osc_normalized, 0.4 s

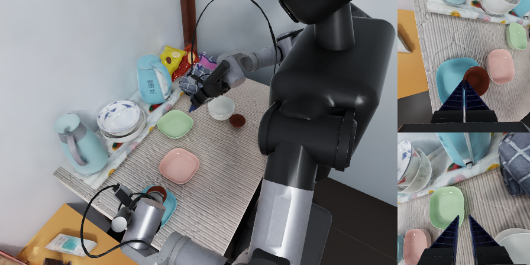R 432 -75 69, 54 21 -81, -15 -93 -34, 26. L 325 369 74, 44 -38 -81, -17 -92 34, 5. Camera 16 545 894, 31 -51 -80, -86 -52 0

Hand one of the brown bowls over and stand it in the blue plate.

[0.001, 0.002, 0.004, 0.000, 0.000, 0.000, 0.50, -0.006, 0.073, -0.242, 0.003, 0.001, 0.004, 1.00]
